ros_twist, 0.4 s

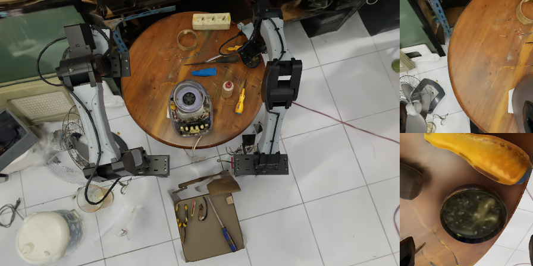R 429 -213 55, -3 1 -100, 53 -85 -2, 95. L 284 272 306, 48 0 -88, 0 -100 0, 98. Camera -89 2 1104, 19 0 -98, -1 -100 0

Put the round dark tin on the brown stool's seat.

right_twist: {linear: {x: -0.007, y: -0.002, z: -0.047}, angular: {x: 0.00, y: 0.00, z: 0.00}}
right_gripper: {position: 0.096}
left_twist: {linear: {x: 0.000, y: 0.000, z: 0.000}, angular: {x: 0.00, y: 0.00, z: 0.00}}
left_gripper: {position: 0.098}
